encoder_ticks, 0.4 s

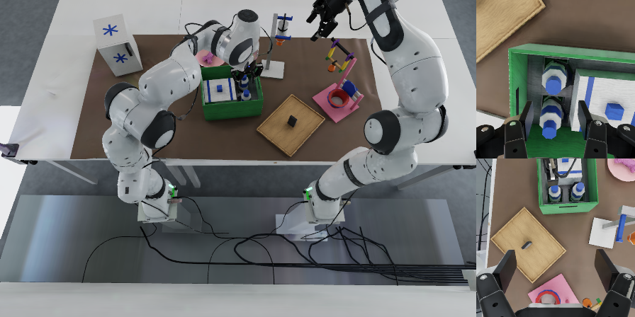R joints 38 -14 -27 -90 20 83 -79, 462 -244 482, -3 44 -90, 100 7 0, 85. L joints -94 10 48 -101 -8 109 127, 430 -21 229, 1 -2 -100, -21 98 -2, 53. Camera -310 20 1193, 36 -1 -93, 1 -100 1
2476,1891,1740,1018,2270,2998,1154,85,983,2164,2590,904,1952,3292,3497,53

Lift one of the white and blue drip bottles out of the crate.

2476,1890,1740,1018,2270,2998,1154,86,1014,2220,2572,910,1925,3314,3578,52
